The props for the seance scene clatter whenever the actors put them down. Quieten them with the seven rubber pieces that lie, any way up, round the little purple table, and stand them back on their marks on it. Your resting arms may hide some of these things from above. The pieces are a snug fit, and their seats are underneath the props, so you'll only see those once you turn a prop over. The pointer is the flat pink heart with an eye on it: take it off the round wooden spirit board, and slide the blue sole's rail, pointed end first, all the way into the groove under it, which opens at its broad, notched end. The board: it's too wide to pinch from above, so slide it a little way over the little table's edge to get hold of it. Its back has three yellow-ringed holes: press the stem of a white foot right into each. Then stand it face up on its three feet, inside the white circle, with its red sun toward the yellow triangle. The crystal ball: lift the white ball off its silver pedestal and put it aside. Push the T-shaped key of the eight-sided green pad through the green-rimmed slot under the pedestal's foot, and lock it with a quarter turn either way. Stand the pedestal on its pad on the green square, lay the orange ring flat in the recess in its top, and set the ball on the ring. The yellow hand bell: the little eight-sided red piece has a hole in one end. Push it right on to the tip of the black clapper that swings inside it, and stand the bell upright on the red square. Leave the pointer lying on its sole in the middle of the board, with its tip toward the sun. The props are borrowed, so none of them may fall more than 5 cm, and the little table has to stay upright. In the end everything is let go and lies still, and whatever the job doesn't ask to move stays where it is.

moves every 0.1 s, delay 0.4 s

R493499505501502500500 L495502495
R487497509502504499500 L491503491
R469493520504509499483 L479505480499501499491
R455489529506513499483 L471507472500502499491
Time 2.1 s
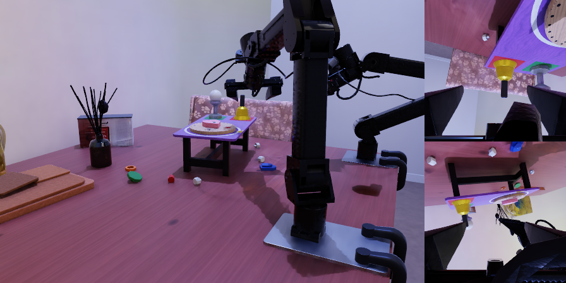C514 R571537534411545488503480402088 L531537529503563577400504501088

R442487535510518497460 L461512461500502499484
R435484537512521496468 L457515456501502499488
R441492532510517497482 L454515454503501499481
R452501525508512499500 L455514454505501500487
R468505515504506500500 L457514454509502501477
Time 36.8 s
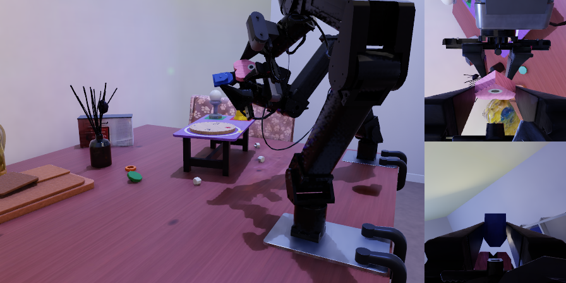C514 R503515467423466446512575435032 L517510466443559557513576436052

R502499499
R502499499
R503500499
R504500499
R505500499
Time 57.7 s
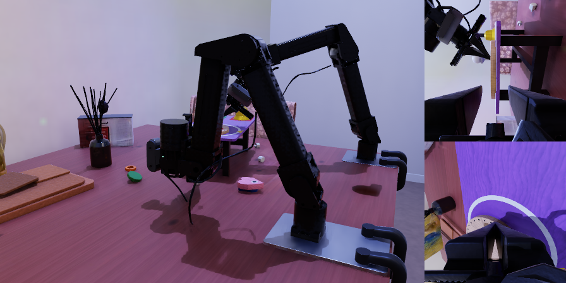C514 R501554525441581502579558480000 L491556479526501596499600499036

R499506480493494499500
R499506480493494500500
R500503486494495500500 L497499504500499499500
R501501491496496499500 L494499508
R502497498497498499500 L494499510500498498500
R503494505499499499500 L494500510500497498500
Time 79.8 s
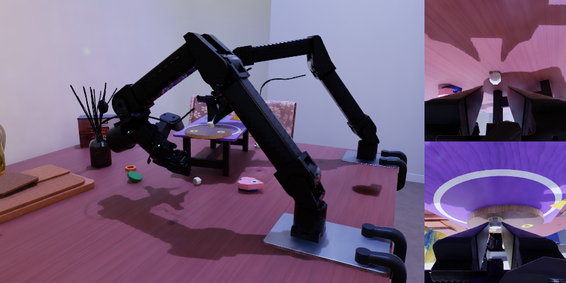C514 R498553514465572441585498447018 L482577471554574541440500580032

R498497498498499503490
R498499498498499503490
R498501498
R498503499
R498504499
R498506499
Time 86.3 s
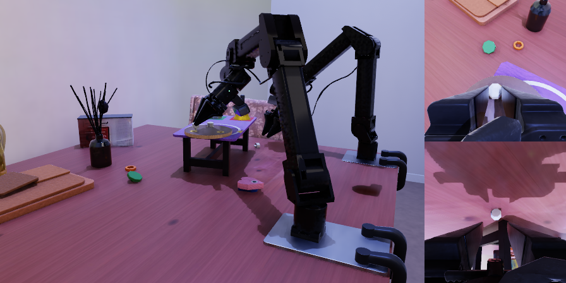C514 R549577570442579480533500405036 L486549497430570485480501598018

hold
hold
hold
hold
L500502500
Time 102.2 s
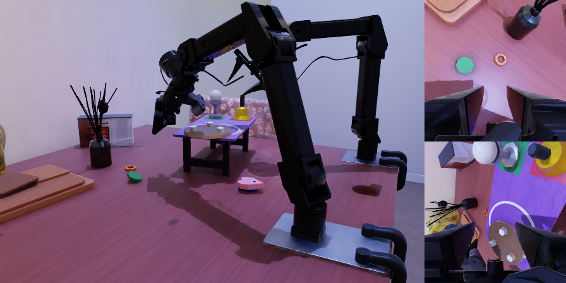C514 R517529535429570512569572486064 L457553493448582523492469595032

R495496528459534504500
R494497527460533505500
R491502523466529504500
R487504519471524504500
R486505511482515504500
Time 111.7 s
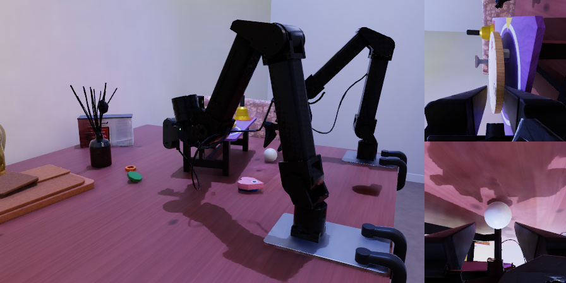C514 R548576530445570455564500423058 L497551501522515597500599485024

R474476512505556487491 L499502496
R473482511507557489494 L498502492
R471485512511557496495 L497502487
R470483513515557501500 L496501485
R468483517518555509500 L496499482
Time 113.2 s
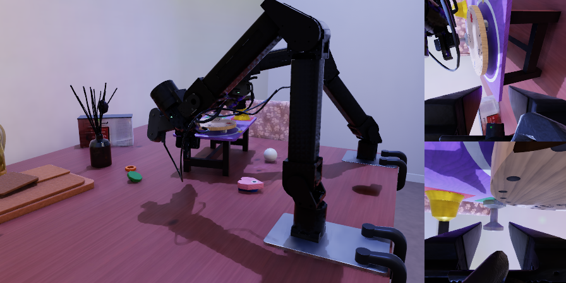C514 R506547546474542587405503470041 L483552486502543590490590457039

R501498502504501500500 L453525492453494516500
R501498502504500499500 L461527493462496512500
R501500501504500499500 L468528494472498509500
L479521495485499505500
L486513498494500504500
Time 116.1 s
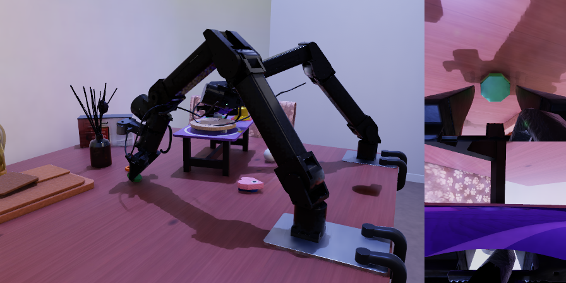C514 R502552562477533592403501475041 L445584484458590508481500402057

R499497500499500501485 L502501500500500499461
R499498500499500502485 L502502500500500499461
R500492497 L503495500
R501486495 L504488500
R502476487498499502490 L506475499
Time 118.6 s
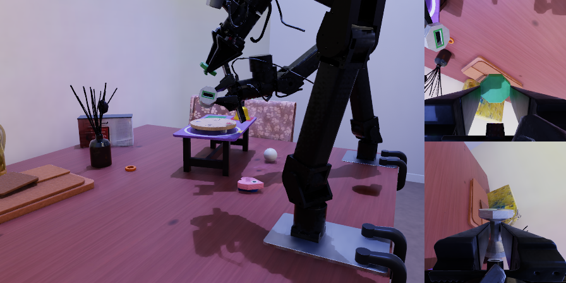C514 R494527477413507450471412539016 L498507449442581507512517402039

R510485483488488507490 L502501502
R507489492494493505490
R505493496497496504490
R504494497499498503490
R504495497499498503490
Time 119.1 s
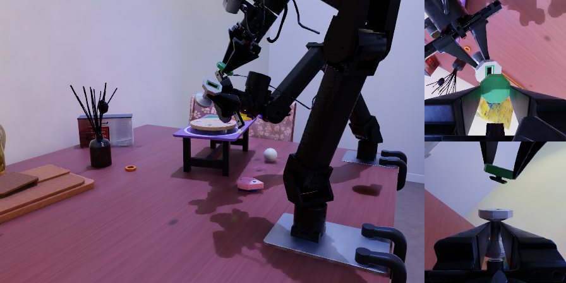C514 R496520458435469431466430563016 L506509452444581519508528404039

R504495497500498502490
R504495498
R503496498
R502496499
R501497499
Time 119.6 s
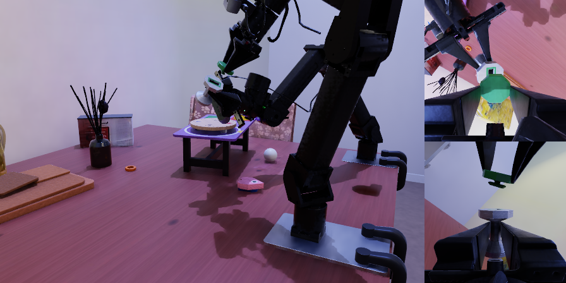C514 R496519457438465430466432564016 L506508452444580520508529405039

R501498500
hold
hold
hold
L499501500503497499490
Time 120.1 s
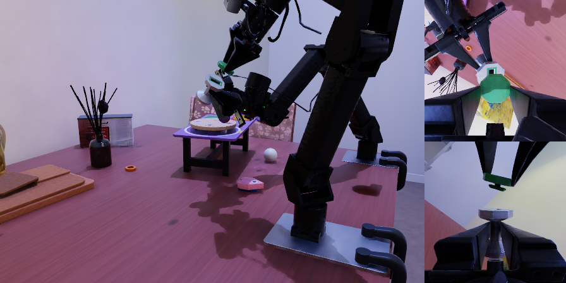C514 R497518456439464429466431564016 L506508452444580520508529405039

L499501501506494497490
L498502501515486492490
L498503501522479488490
L498503502528473484490
L497503502533469481490
L497504503535467480490
L497503504536467480490
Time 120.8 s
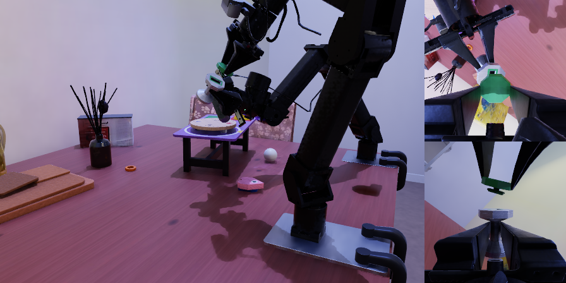C514 R497518456439464429466431564016 L505509452446581523521540411039

L496502504535468480490
L496501504534468481490
L497500504529473484490
L497499503525477486490
L497499502517484490490
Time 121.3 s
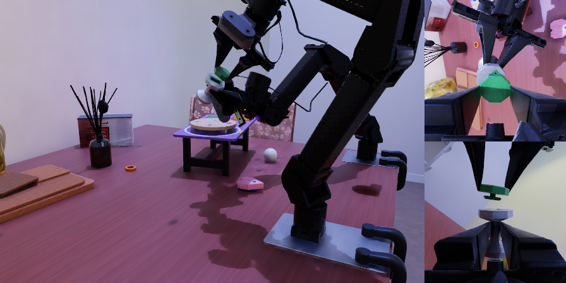C514 R497518456439464429466431564016 L504511452454579541571560463039

L498499502511490494490
L499499501506495497490
L500499500503498499490
hold
hold
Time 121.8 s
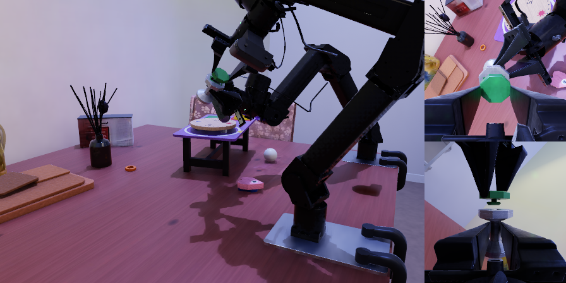C514 R497518456439464429466431564016 L503512453454571553587547513039

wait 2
L499501501
L498502502
L498502503
L498502503
L498503503499502502490
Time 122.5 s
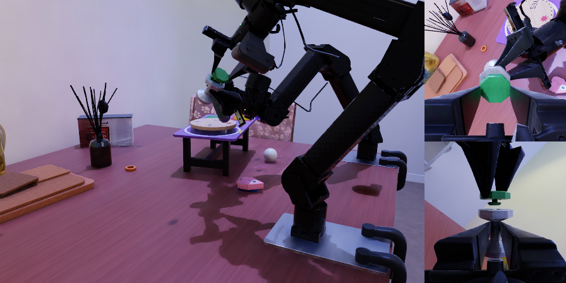C514 R497518456439464429466431564016 L503512453453570554587545517039

L498503502497504503490
L498502502500499500490
L498502502504494495490
L497503503501498499490
L497504503496506504490
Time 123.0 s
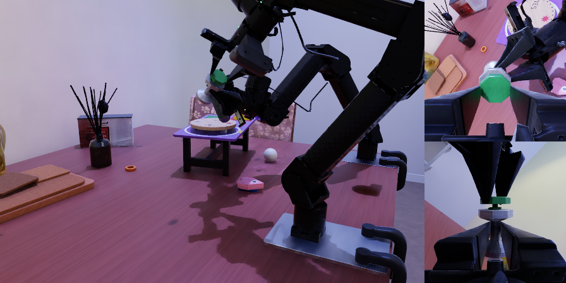C514 R497518456439464429466431564016 L502513454453570554587546517039

L497504503498503502490
L497504503502497498490
L498504503502497498490
R502498498 L499503502499500500490
R502498498 L499502501
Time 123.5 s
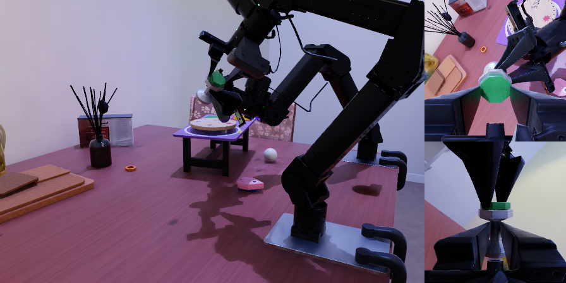C514 R497518457439464429466431564016 L501514455453570554587546517039

R501498499
R501498499
R501498499
R501498499
R501498500
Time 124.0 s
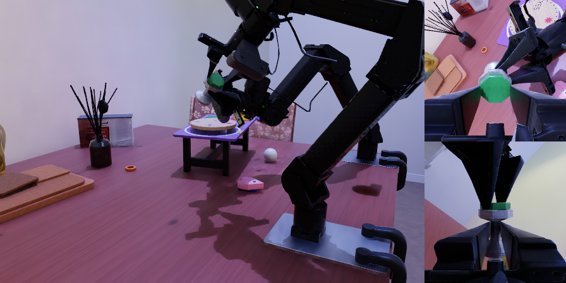C514 R496519457438465429466431564016 L500515456453569555587545519039

R501498500
R501498500
hold
hold
R501498500
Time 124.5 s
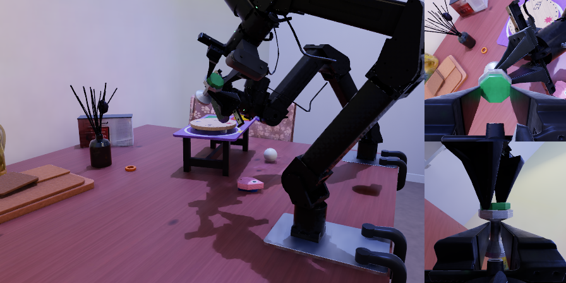C514 R496519458438465430466431564016 L500515456453569555587545518039

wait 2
L499502500495506505490
L498502501491513510490
L498502500484522517490
L498501500480529523490
R501498499 L498501500476535527490
R501498499 L499501500474538529490
R501498499 L499500499473539530490
R502498499 L499500498472540531490
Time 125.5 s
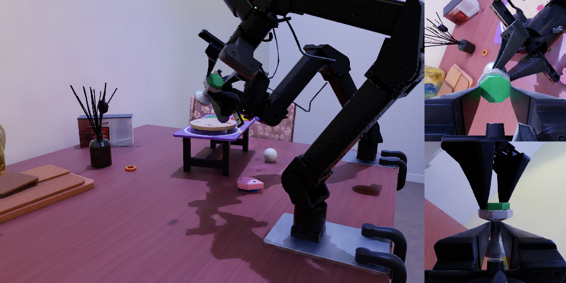C514 R496519458438465429466431564016 L500515456453570554581559494039

R501499499 L498499497474536529490
L498499497477533527490
L498499497482526521490
L498499498486519517490
L498498498494508508490
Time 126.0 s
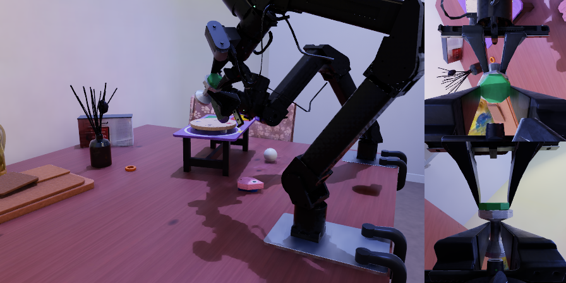C514 R496519458438465430466431564016 L501515456455571554526569432039

L498497497499500502490
L499497498
L498498498
R499501501 L498499499
L498499499
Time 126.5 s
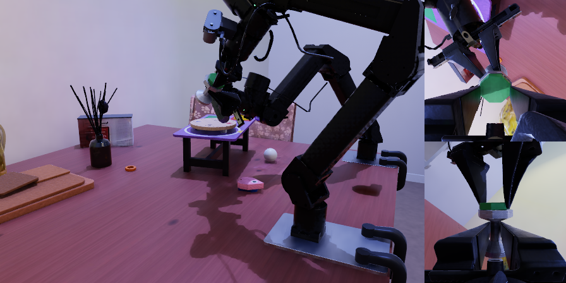C514 R496518457439465429466431564016 L501515456455571554486554417039

R498501501 L497498499
R498501501 L497498499
L498499499
L498499499
L498499499
L498499499
L498499499
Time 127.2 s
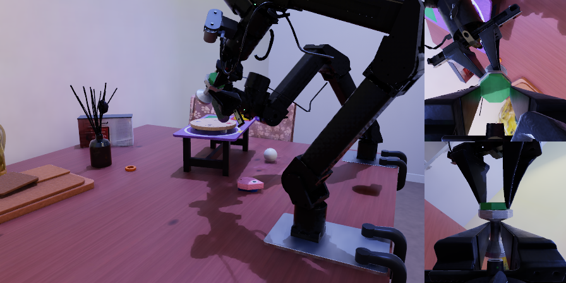C514 R497518457439465429466431564016 L501515456455571554487554417039

hold
hold
hold
L498499499
L498498499
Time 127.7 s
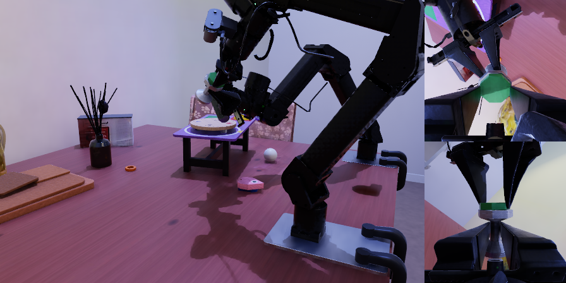C514 R496518457439464429466431564016 L501515456454571554488555417039

L498499500
hold
L500499500500501500515
L500499501500501500515
L500499501500501500513
L503499503
L503499503
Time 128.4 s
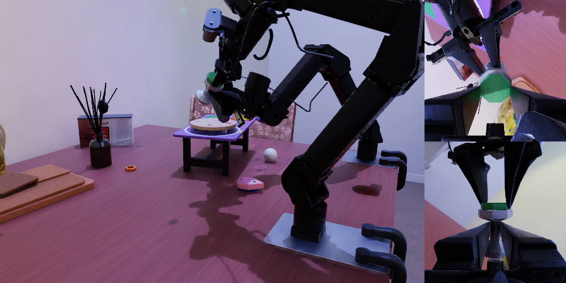C514 R497518457439465429466431564016 L500515455454571553489555417040

L503499503
L503499503
L503499502
L502499502
L501499501
L501500501
L504495497
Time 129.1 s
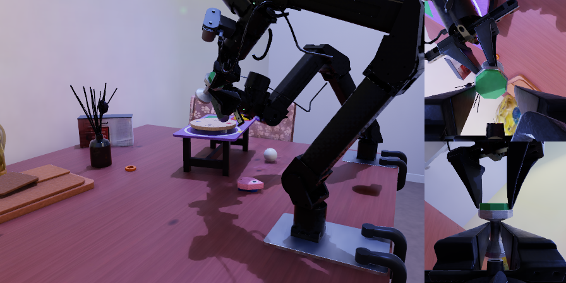C514 R497518457439464429466431564016 L500515455453571552489554416053

L508490493
R498502506503504498490 L512481487
R495502513506509497490 L513475483499501501500
R493505529513518494490 L498479497496506502500
R491510541520524492490 L482486512493511504500
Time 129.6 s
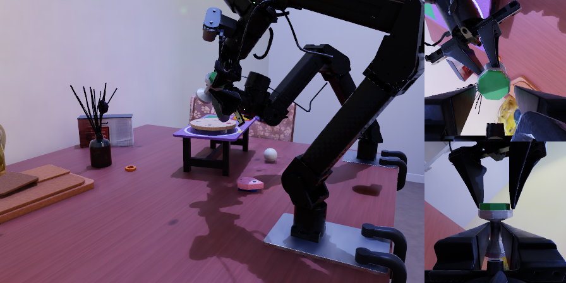C514 R497518456440464428466431564016 L501514455454571554488555417053

R491516554530529490490 L465500525492515505500
R493522562537532488490 L459506529492516506500
R495525566541532485490 L457513531494517507500
R496526567543531484490 L458519530496518508500
R499523567543529482490 L462527529497518508500
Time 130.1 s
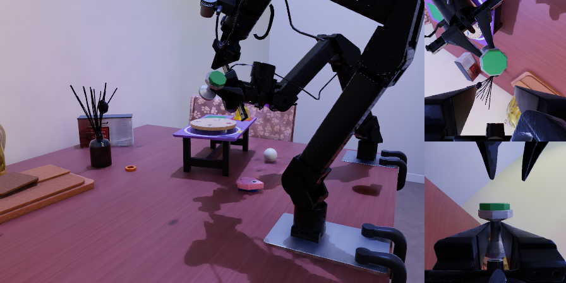C514 R497518466425482437473421555016 L499505455457572555478550416053

R502518568543528481490 L466534528498517507500
R506516569543527478490 L468537528499517507500
R508516571542527476490 L467537528500517508500
R508520573542527474490 L466536528501516509500
R509523574542527472490 L466536528501515510500
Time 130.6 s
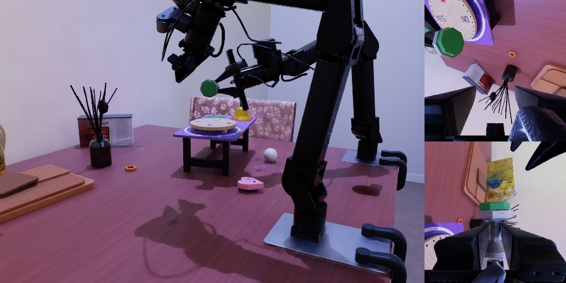C514 R496524494406528481470405510016 L480516470468575558452540422053

R510523576541525469490 L465536528501515511500
R511520578540524468490 L465536528502515511500
R512521579539523466490 L464536528502516512500
R514522577539522465490 L464533529503516514500
R515524565533518467490 L463532529504515516500
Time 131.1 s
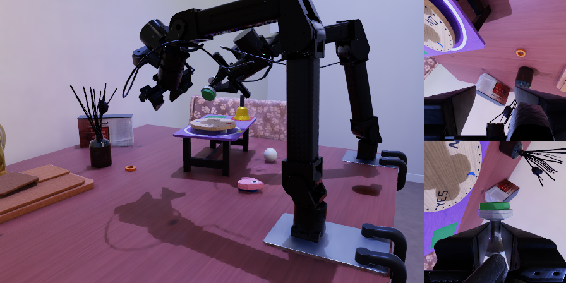C514 R497529525425551542435429473016 L466535483476573564429532437053

R515525553528514471490 L463533529505515516500
R511524531518508482490 L464535528505514516500
R508523516511504491490 L467537527505514516500
R504516506506502497490 L474536521504511514500
R503509505505502498490 L481536515503508511500
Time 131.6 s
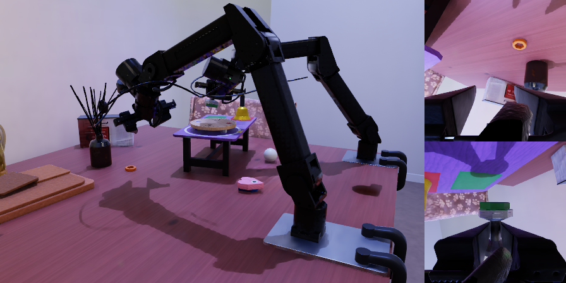C514 R499540557469543585405484473016 L450555497480567572411519458053

R504504505505502499490 L489526508502505507500
R505505505505502498490 L494517504502502503500
R505503504505502498490 L497507502
R505502504503502497490 L499505501
R505502504503502497490 L501505499
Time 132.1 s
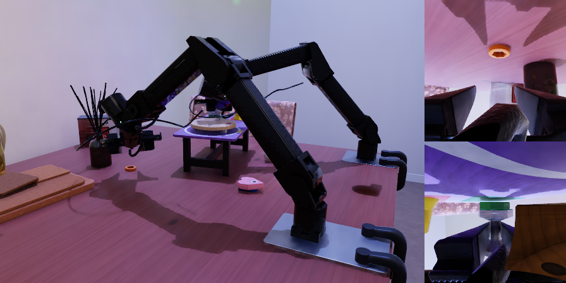C514 R500549562476538589403496475016 L438573507480559578403502475053

R505502504503502497490 L501506499
R504502504503502497490 L501506499
R504502504503502498490 L501505499
R504502504502502498490 L500504499
R503502503 L500503499
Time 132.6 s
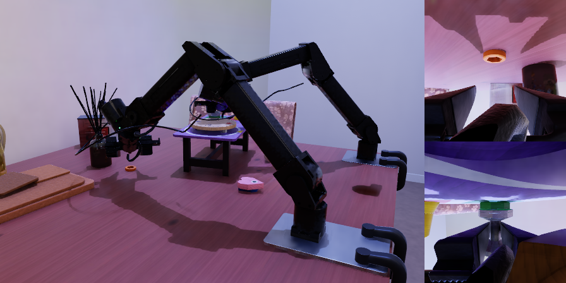C514 R500549562476536590403497476016 L437575508479557579403499476053

R502502502
hold
hold
hold
L500506500
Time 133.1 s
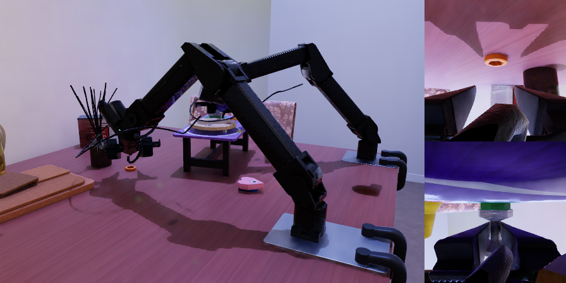C514 R501550563478534591403499477016 L437576507480558579403500476053

L500511500
R500502500500500500521 L500518500
R500502500500500500521 L499519500
R500501500500500500516 L499516500
L500511500
R499499498 L499505501
R499499498 L499503501
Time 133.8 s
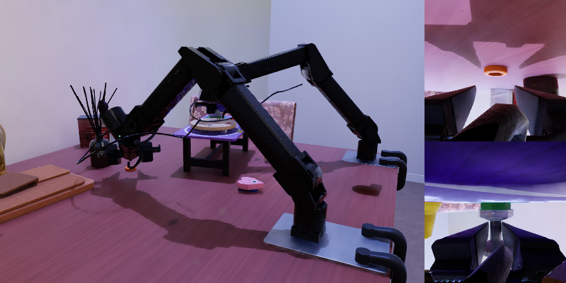C514 R501550563479534592403499478026 L437581507480558579403501476053

R501498492
R503496486
R506492474 L500500500500500501460
R509489465 L500500500500500501460
R522489457496494495511 L500500500500500500460
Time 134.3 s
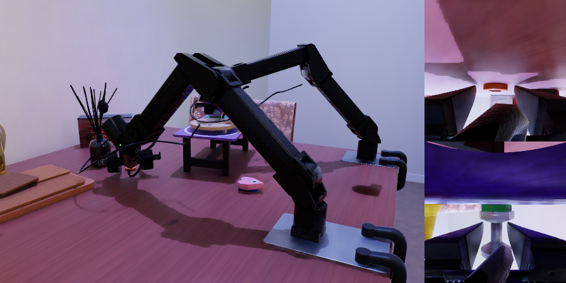C514 R501550563479534592402500478035 L437586507480558579403501476053

R532489452492487492511 L500499500500500500468
R543493458487481490515 L500500500500500500468
R549499466485478489510 L500500500500500500468
R552511474485475490515
R552517478485473491511
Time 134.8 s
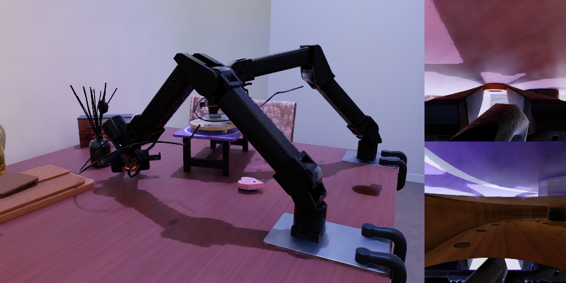C514 R507547547475538589404502472043 L437586507480557580403500476032

R549522478487470495509 L500493500
R547524477489467498500 L500487500
R543530477491467499500 L500476500
R540533478493468499500 L499466501
R527536483496473500500 L500454504499496500490
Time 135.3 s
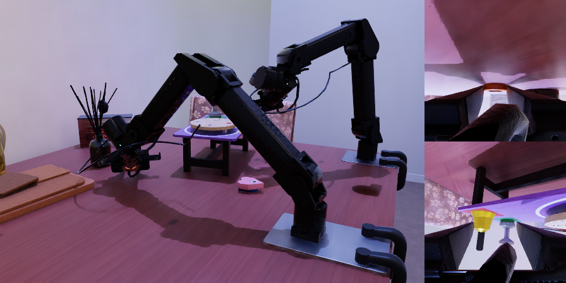C514 R534550533455562564422507438065 L437586507480557579403500476032

R516535487497478501500 L501446506498493499490
R502523492498486502500 L511441515495484497490
R492511496498493503500 L521441522493476495490
R490501498498497503500 L534447528494471496490
R495498498499498502500 L539452527495469497490
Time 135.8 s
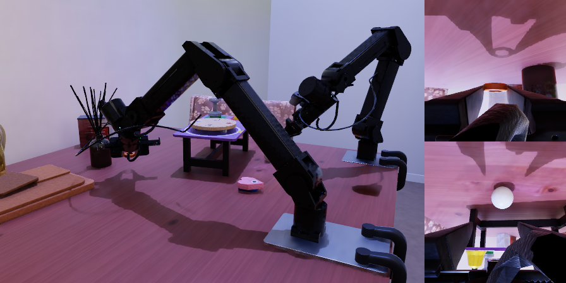C514 R556569526437571531458502409067 L437572508478558578404500473032

R497497498 L537457524498468499490
R497496498 L535458521502468502490
R497497498 L528465516504472504490
R498497498 L523471513506476504490
R498497498 L513481506505483503490
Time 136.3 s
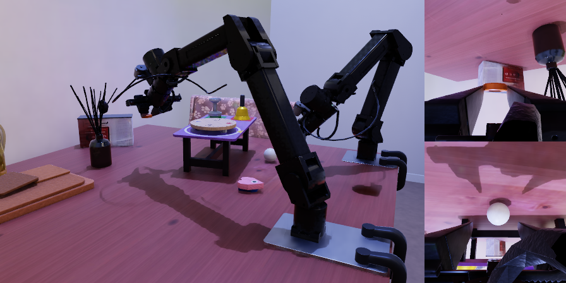C514 R556575525435572524466501406067 L451546521454565561420499440032

R499498499 L508490503503488502490
L502495499501493501490
L499497498500496501490
L498497498
L498498498
